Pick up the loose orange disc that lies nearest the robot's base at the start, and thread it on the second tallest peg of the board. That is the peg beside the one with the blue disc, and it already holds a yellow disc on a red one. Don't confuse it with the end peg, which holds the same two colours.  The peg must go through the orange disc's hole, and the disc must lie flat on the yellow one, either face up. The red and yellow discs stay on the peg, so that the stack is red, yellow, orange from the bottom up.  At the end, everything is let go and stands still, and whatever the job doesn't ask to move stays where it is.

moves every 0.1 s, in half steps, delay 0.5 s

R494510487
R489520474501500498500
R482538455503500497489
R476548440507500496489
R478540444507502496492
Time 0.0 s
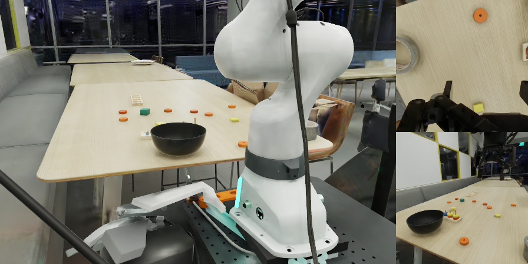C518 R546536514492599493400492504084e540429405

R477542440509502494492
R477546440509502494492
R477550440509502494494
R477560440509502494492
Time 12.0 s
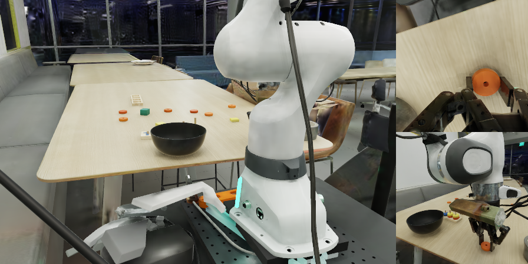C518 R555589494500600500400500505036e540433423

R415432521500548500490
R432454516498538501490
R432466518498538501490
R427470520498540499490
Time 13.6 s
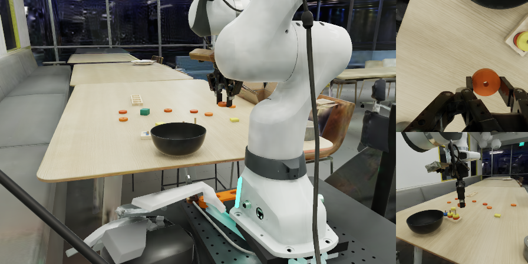C518 R518561503501600503432498573036e536429404

R416516527493536504490
R421518523493532504490
R431518521492528502490
R441518518492522502490
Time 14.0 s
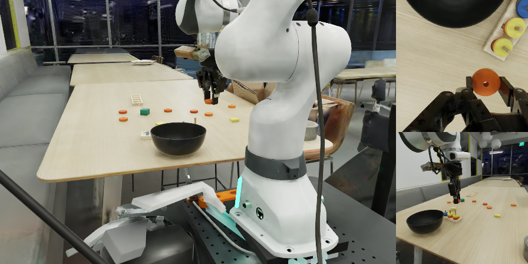C518 R506560506501600504447498585036e533430408

R451518517492518502490
R459516515494514502490
R462516514494514502490
R464516512494512502490
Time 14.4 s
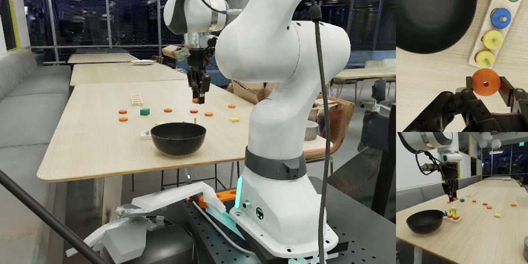C518 R496560508501600503461497592036e531430412

R465516509494510502490
R465518509494510502490
R469516508494508500490
R475516507494506500490
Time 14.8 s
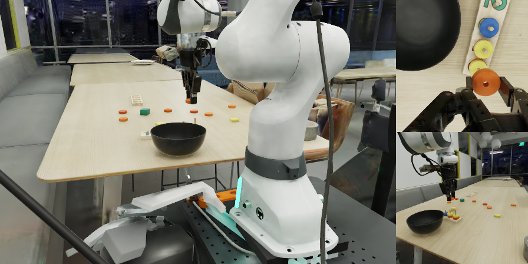C518 R492561510500600503469497595036e529431415

R479514508494504500490
R483514507
R485514506
R486514504
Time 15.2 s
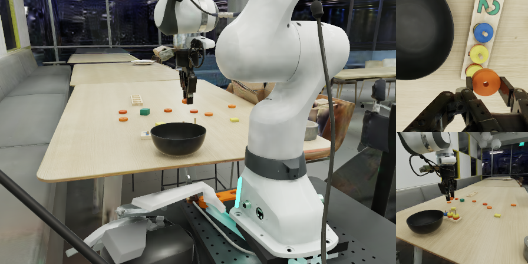C518 R489561511500600503473497596036e529432417

R487512506
R491508505
R497504503
hold
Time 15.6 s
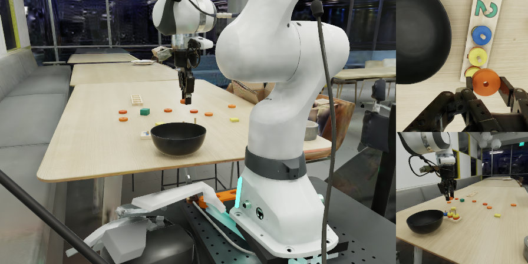C518 R488561511500600502475498597036e528432418

hold
R504496499
R501496498
R501496498
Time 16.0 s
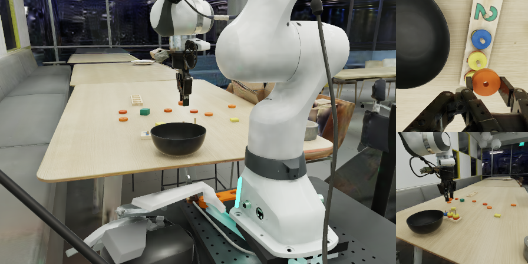C518 R486563511500600500475500597036e527433420

R501498498
R501498498
R501498498
R499498496
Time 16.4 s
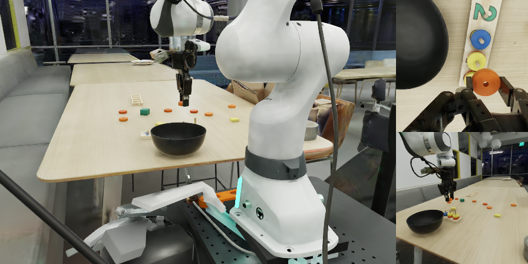C518 R486563512500600500475500597036e527433421

R499498496
R499498496
R501498498
R501498498
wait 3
R501500496
R503500495
R501520496
R499538496
R498536501
R493546506
R493550512
R492552515
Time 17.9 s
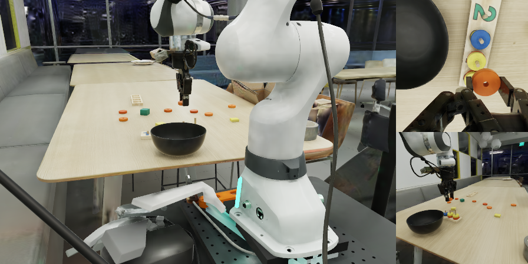C518 R486563511500600500475500597036e527433421

R492548515
R492542517
R494538516
R494536516
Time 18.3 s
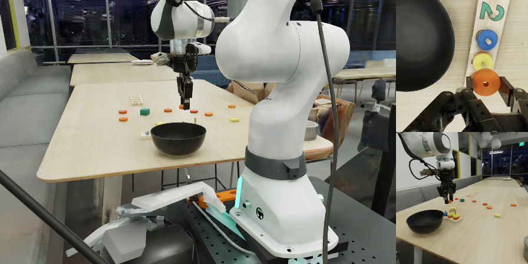C518 R487566509500600499475501597036e527433422

R496534516
R496532518
R496532518
R496528518
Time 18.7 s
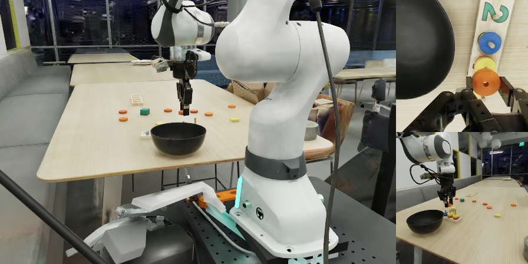C518 R486572509500600498475502597036e526434425

R498526517
R498522517
R498518517
R498516517
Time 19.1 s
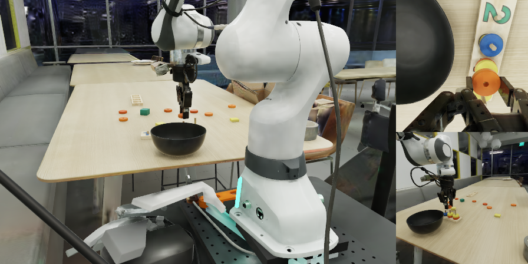C518 R486574509499600498475502597036e526435426

R498516517
R498516515
R496512509
R496506507
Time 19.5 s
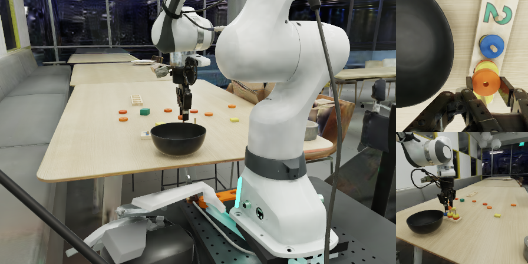C518 R486575509499600498475502597036e525436428

R495500505
R495496505
R497496503
hold
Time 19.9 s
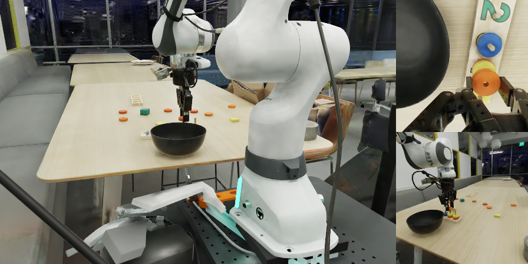C518 R486577510500600500475500597036e525436429

hold
hold
hold
R503502497
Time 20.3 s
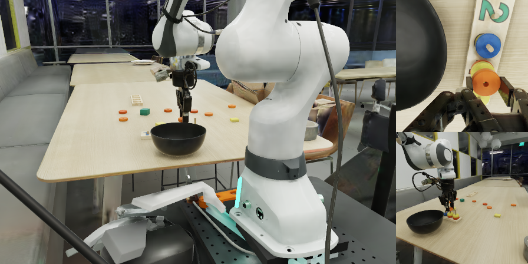C518 R486577511500600500475500597036e525436430

R503502497
R503504497
R503506497
R501506498
R502508499
R501510502
R499512502
R499516502
R499520502
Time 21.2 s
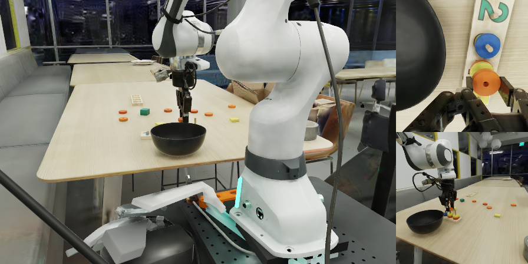C518 R486578511500600500475500597036e524437430

R499518502
R499518502
R499518502
R497512503
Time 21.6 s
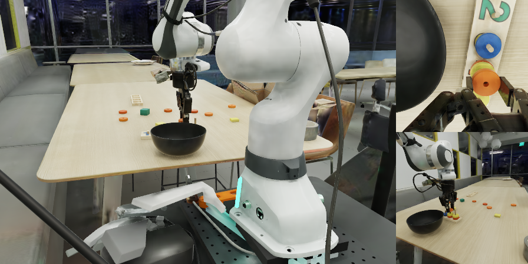C518 R486579511500600499475501597036e524437431

R497508503
R497504503
R499502502
hold
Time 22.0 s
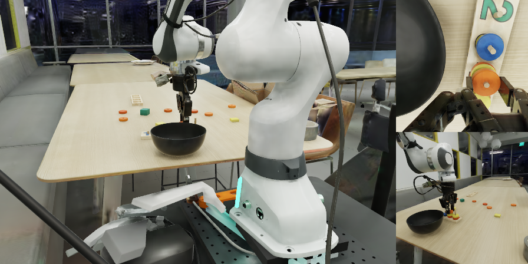C518 R486582511501600499475501597036e524438433

hold
hold
hold
R499502498500500500514
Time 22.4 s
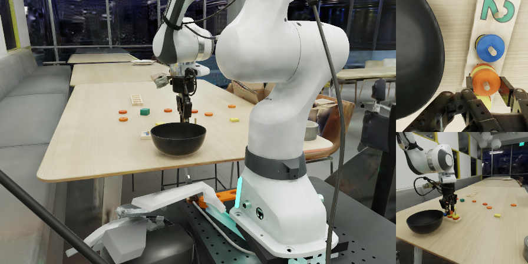C518 R486583511501600499475501597036e523438433

R501502498500500500514
R501502498500500500514
R501500498500500500508
hold
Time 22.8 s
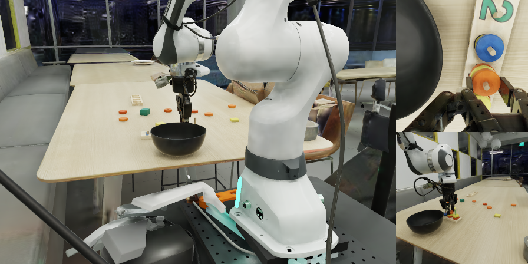C518 R486583512500600500475500597036e523439434

R501496498
R501496498
R501496498
R501496498
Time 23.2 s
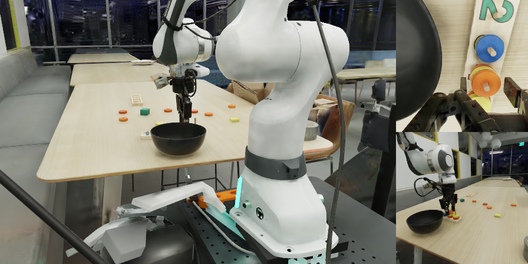C518 R486583511500600500475500597050e523439434

R501496498
R501496498
R501488498
R501480498
R501456498
R501434496
R502414493
R501400489
R501408487
R496420486
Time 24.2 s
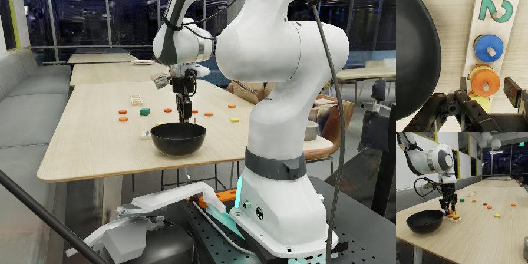C518 R486582512500600501475499597050e524438432

R494448487495498504500
R494472487495498504500
R494488487493496504500
R494496487492496502500
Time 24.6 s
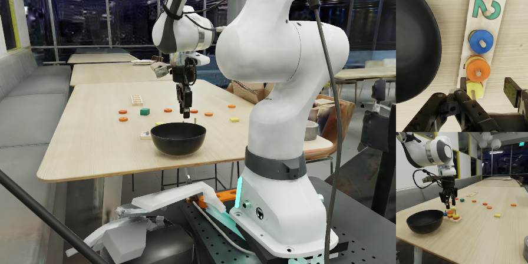C518 R486571513501600503476498597050e526435426

R494498487492496502500
R495496489492496502500
R494496493494496502500
R495494497
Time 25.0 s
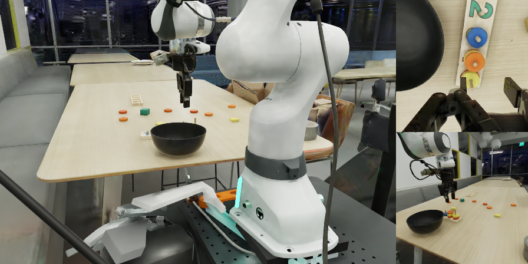C518 R487564513501600504477497597050e527433421

R499494502
R499494504
R501496504
R503500503
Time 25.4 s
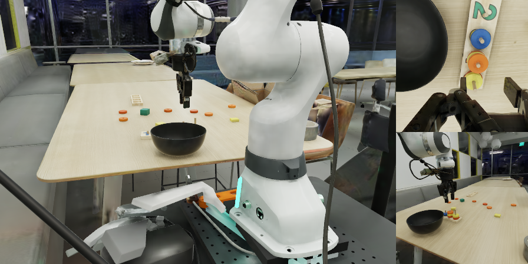C518 R486565511501600501475499597050e527433421

hold
hold
hold
hold
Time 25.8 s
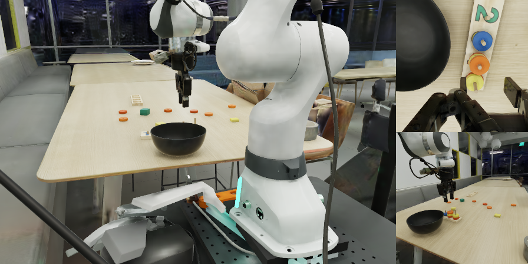C518 R486564511500600500475500597050e527433421

hold
hold
hold
hold
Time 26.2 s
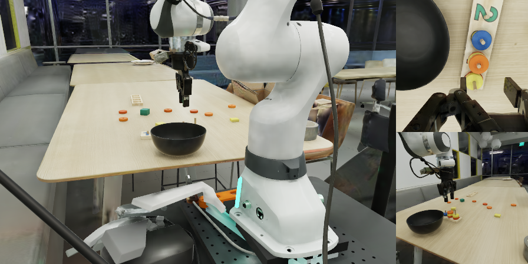C518 R486564511500600500475500597050e527433421

hold
hold
hold
hold
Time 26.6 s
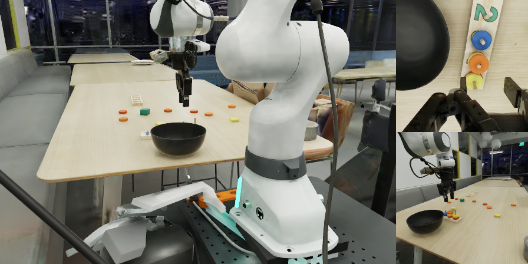C518 R486564511500600500475500597050e527433421

hold
hold
hold
hold
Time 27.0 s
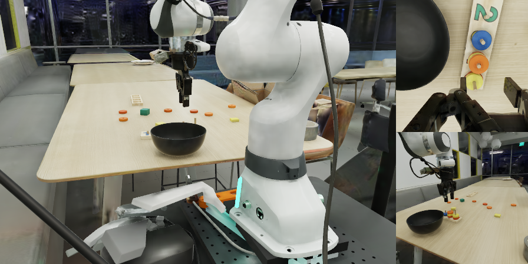C518 R486564511500600500475500597050e527433421

done
